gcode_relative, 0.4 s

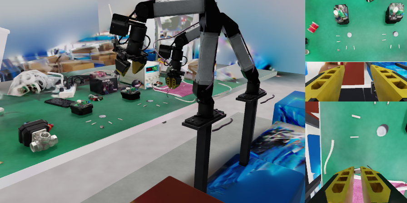R 301 75 70, -2 25 -97, 99 15 2, 12. L 233 434 209, 36 -1 -93, 1 -100 2, 57. Camera -520 1098 407, 65 -69 -30, -73 -68 0

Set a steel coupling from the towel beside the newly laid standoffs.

T1 G91 G1 X-8.2 Y44.0 Z-2.9 A-0.2 B0.2 C-1.4 S7.6
T2 G91 G1 X0.0 Y0.0 Z0.0 A0.0 B0.0 C0.0 S56.8
